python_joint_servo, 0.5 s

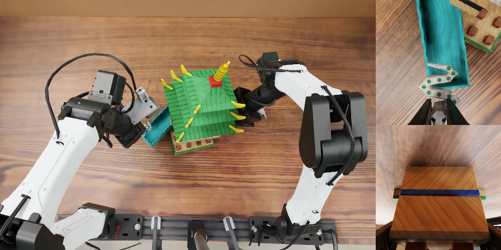R joints 8 116 76 -57 -42 80, 322 -93 62, -17 66 -73, -97 -25 0, 63. L joints -12 75 55 -55 12 35, 251 162 132, 22 -26 -94, -74 -67 1, 13. Camera -7 14 837, 36 2 -93, 2 -100 -1
right.servo_j([0.138, 2.024, 1.335, -1.003, -0.741, 1.389])
right.gripper.move(0.063)
left.servo_j([-0.210, 1.302, 0.961, -0.964, 0.208, 0.614])
left.gripper.move(0.013)

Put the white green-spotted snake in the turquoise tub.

right.servo_j([0.139, 2.031, 1.317, -0.995, -0.718, 1.394])
right.gripper.move(0.023)
left.servo_j([-0.211, 1.303, 0.900, -0.874, 0.237, 0.636])
left.gripper.move(0.000)
